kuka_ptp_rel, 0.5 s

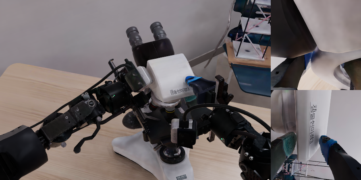R joints 46 46 -55 102 -31 14 -6, 406 -25 345, 75 64 -15, 11 11 99, 32. L joints -50 -35 60 70 -29 -8 0, 481 61 268, 79 -57 -21, -60 -66 -45, 30. Camera -4 -9 798, 63 15 -76, 23 -97 0

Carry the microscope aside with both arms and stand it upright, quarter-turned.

R: PTP_REL {A1 0.46, A2 -0.92, A3 -0.54, A4 -0.44, A5 -0.14, A6 0.39, A7 1.82}
R: GRIP(0.0)
L: PTP_REL {A1 2.70, A2 -3.50, A3 -0.92, A4 5.08, A5 -0.67, A6 3.51, A7 1.57}
L: GRIP(0.0)
